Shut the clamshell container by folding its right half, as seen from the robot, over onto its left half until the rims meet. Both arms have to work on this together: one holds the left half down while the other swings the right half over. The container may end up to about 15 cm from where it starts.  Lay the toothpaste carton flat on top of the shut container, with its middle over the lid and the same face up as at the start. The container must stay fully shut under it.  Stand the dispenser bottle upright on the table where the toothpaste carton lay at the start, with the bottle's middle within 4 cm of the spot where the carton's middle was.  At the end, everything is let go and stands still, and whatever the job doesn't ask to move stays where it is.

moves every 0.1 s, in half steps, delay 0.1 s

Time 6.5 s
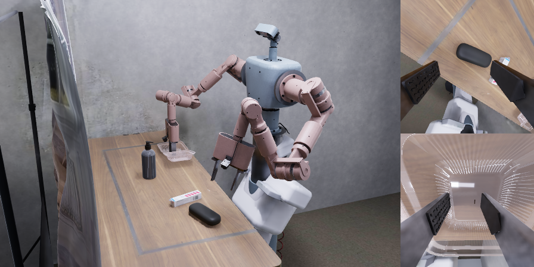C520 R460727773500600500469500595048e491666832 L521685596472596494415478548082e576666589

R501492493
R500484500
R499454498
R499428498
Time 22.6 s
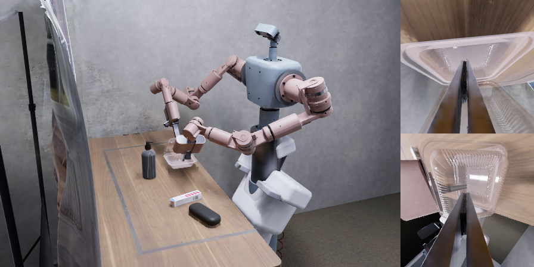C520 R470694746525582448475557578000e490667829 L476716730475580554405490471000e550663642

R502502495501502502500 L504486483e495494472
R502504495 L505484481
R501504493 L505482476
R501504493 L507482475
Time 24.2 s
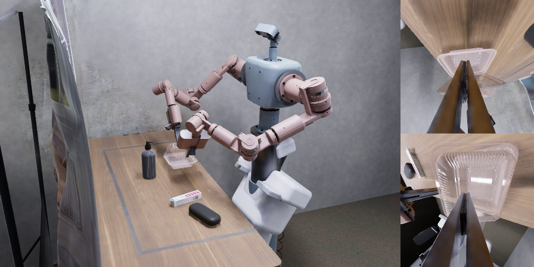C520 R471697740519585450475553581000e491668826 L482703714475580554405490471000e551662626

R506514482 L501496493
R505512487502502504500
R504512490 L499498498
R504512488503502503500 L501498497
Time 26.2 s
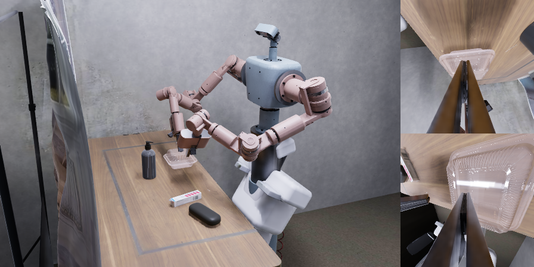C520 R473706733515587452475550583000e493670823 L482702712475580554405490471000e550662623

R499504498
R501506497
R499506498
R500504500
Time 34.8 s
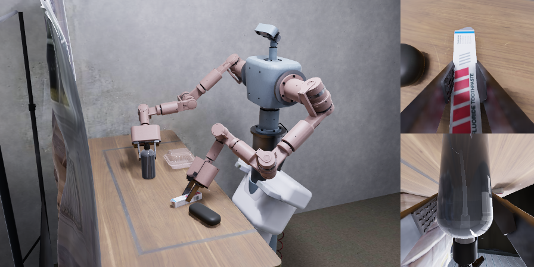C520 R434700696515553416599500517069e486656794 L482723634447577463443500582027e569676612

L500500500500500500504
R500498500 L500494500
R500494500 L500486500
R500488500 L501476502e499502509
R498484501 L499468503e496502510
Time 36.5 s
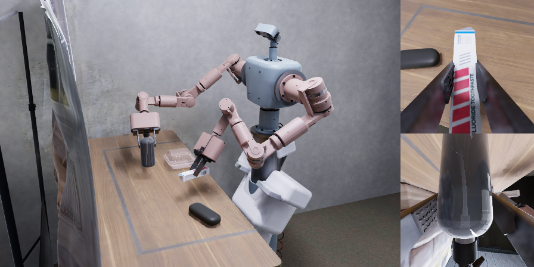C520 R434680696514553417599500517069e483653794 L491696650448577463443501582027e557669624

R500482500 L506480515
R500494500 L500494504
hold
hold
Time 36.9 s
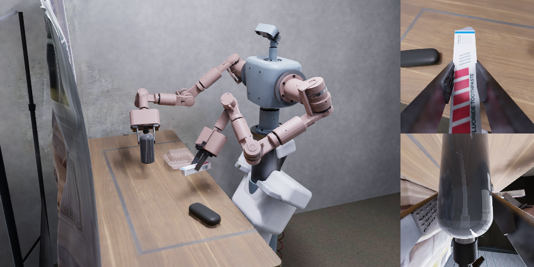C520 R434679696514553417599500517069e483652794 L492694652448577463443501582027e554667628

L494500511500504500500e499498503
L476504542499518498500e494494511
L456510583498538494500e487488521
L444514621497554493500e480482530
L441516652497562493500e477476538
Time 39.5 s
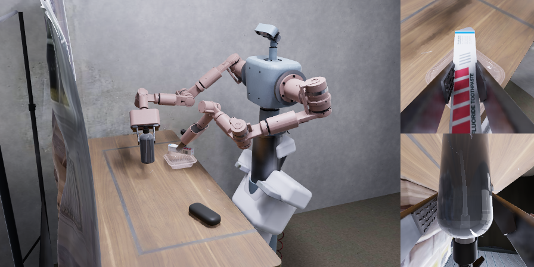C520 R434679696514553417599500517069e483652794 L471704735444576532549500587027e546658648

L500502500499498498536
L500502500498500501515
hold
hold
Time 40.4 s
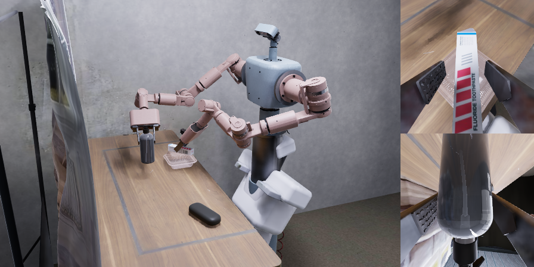C520 R434679696514553417599500517069e483652794 L471701734444577530548501588062e545655648

L498446501
L498460501
L500480500
L501492502e493490494
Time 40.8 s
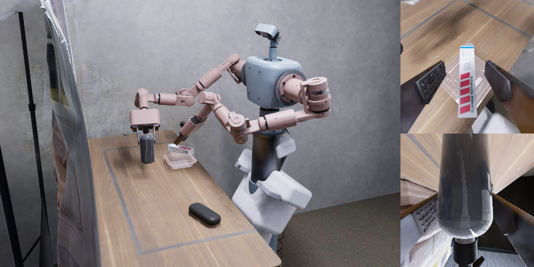C520 R434679696514553417599500517069e483652794 L470692735444577530548501588062e543651648

Le495492493
hold
L496502484501498497500e501502491
L488506444501488493500e500504470
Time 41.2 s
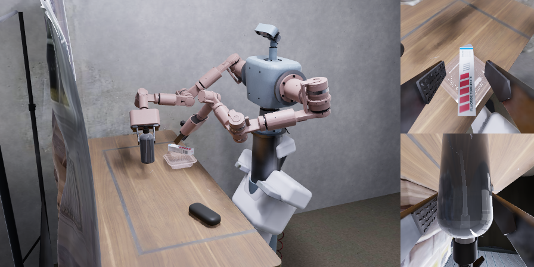C520 R434679696514553417599500517069e483652794 L471692734444577531548500588062e542651645

L479508390502476488500e500506442
L475510335500466485500e504508414
L479510290501458482500e509510390
L490508255502450480500e519508373
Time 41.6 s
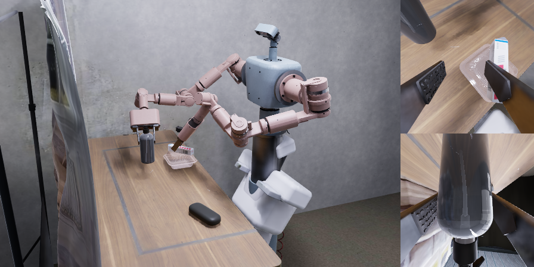C520 R434679696514553417599500517069e483652794 L467694704447583519526495596062e544652631

L512506229502444478500e532506362
L535498217501440480500e547504355
L559492216501440482500e560500356
L584486225499440483500e573496362
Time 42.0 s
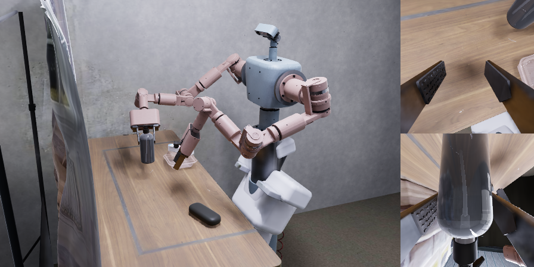C520 R434679696514553417599500517069e483652794 L474693648456590500484492598062e552653604

L602482244498442484500e578492375
L610476273497448486500e583488390
L611474307496452491500e580488406
L604476347495460493500e572488427
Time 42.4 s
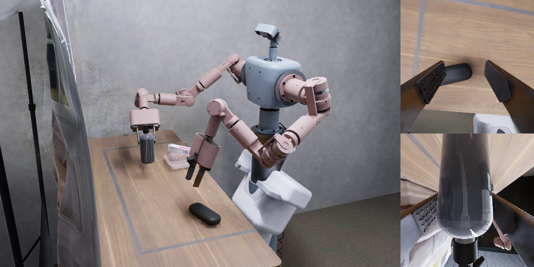C520 R434679696514553417599500517069e483652794 L496689601469594484447497585062e567651583

L583482390495470493500e557490449
L550488436498482496500e533492469
L519494477e514496488
L505498496
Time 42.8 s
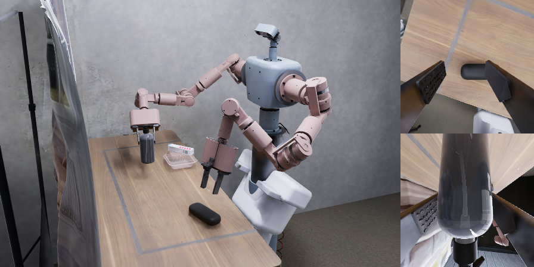C520 R434679696514553417599500517069e483652794 L508686586474594478435500576062e575650574

hold
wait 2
R509508479e504502490
R537524426499498498490e517504463
R580542363500496494490e536504429
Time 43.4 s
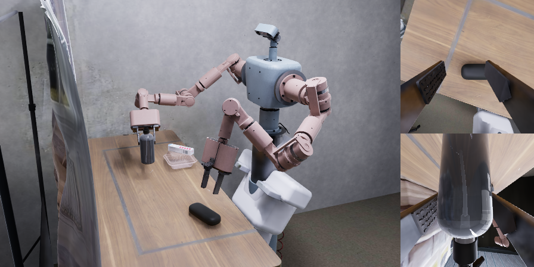C520 R436680690514553417599500517069e485652790 L508686586474594478435500576062e576650574

R621554316500494494490e553502403
R655554298499492498490e568498392
R670546304500492500490e575492393
R668534331499492503490e573486405
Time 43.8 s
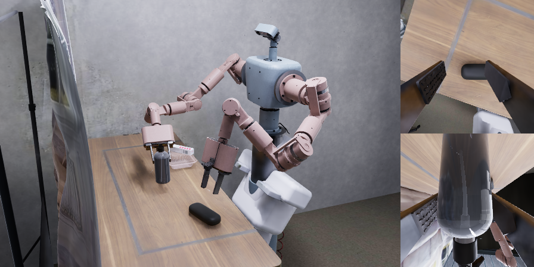C520 R468692648519553417598498521069e497651771 L508686586474594478435500576062e576650574

R641522371500492504490e563484427
R592510423500494504490e539486454
R543500467e517496482
R510500492
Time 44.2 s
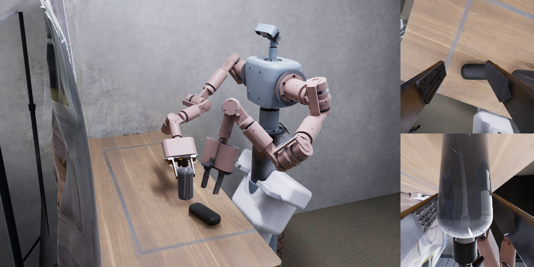C520 R484694634521553418597500525069e505650761 L508686586474594478435500576062e576650574

hold
hold
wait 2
R498512501
R500524500
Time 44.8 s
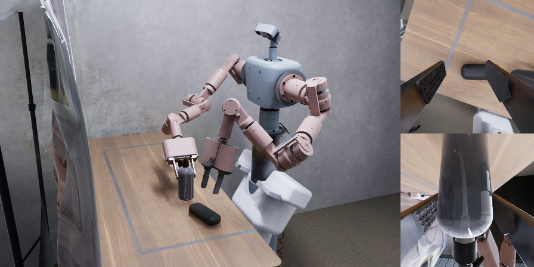C520 R483696634520554418597501524069e505650761 L508686586474594478435500576062e576650574

R501526502
R502520499
R500518500
R502514499
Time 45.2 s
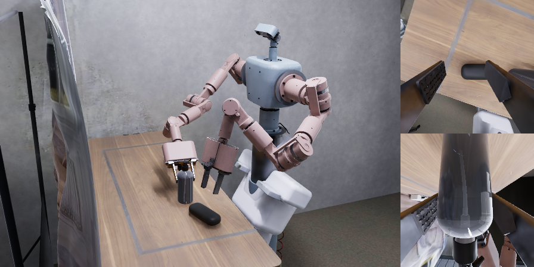C520 R483700634520554418597501524069e506649760 L508686586474594478435500576062e576650574

R500508500
R500504500500500500515
R500502500500500500515
R502500499500500500507
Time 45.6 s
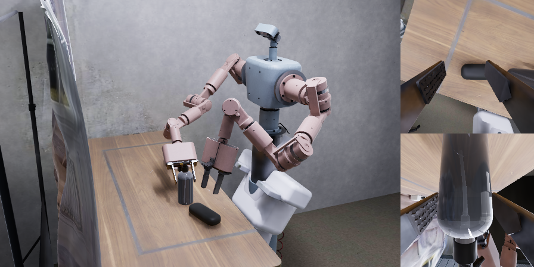C520 R483700634520553418597500524082e506650760 L508686586474594478435500576062e576650574

hold
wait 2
R496486517
R491470532
R486452551e463532563
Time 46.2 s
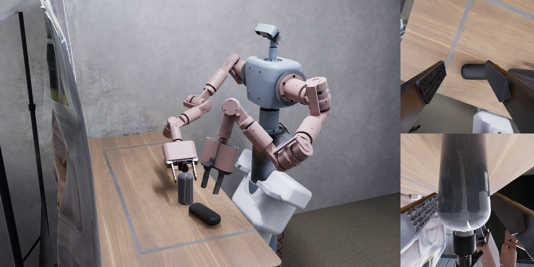C520 R483697636520552417597500524082e504652764 L508686586474594478435500576062e576650574

R484436565e451524574
R480428571
R479426569
R483442553
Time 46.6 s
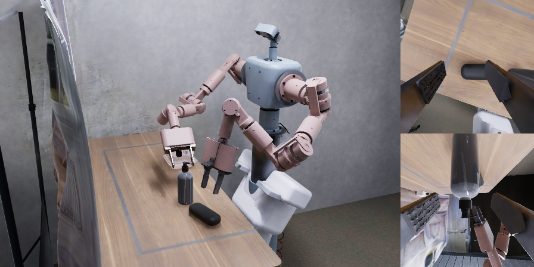C520 R480682650520553418597500524082e497656776 L508686586474594478435500576062e576650574

R486458538
R495478519
R497494508
hold
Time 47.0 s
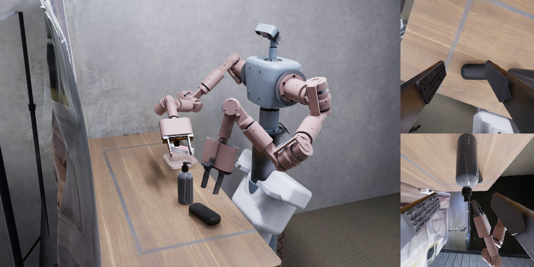C520 R478677654520553418597501524082e493656781 L508686586474594478435500576062e576650574

hold
hold
hold
hold
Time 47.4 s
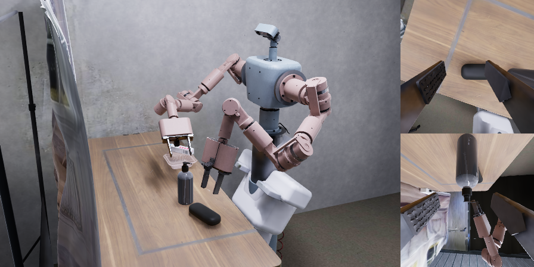C520 R478677654520553418597501524082e493656781 L508686586474594478435500576062e576650574

hold
hold
hold
hold
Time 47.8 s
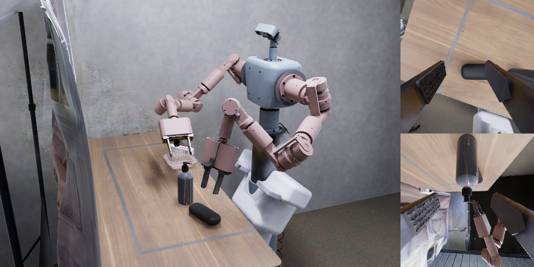C520 R478677654520553418597501524082e493656781 L508686586474594478435500576062e576650574

hold
hold
hold
hold
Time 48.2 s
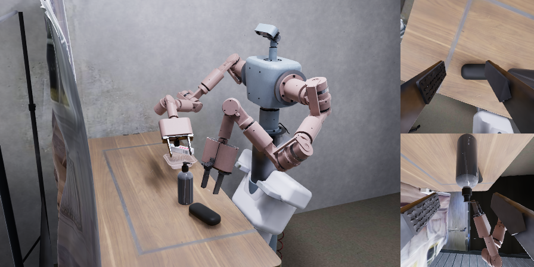C520 R478677654520553418597501524082e493656781 L508686586474594478435500576062e576650574

done
